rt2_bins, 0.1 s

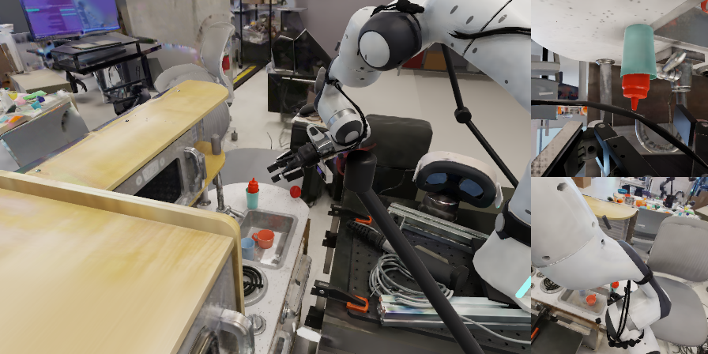R 596 -320 182, 77 45 -44, -51 86 0, 61. Camera 312 586 747, 28 -81 -52, -95 -32 0

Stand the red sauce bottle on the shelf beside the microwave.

0 128 128 128 128 128 128 78
